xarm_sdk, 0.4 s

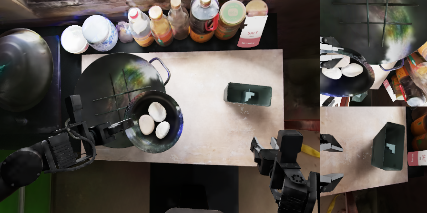R 204 -215 149, 47 0 -88, 0 -100 0, 46. L 258 213 199, 30 -59 -75, 15 -75 64, 8. Camera 280 12 871, 5 14 -99, 1 -99 -14
right.set_servo_cartesian([203.9, -215.4, 149.1, 179.8, -27.8, -0.1])
right.set_gripper_position(366)
left.set_servo_cartesian([258.2, 213.0, 199.4, 139.4, -7.9, 17.7])
left.set_gripper_position(66)

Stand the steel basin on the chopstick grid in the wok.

right.set_servo_cartesian([203.7, -215.5, 148.9, 179.8, -27.8, -0.1])
right.set_gripper_position(374)
left.set_servo_cartesian([284.6, 261.1, 199.7, 140.4, -7.5, 17.8])
left.set_gripper_position(0)
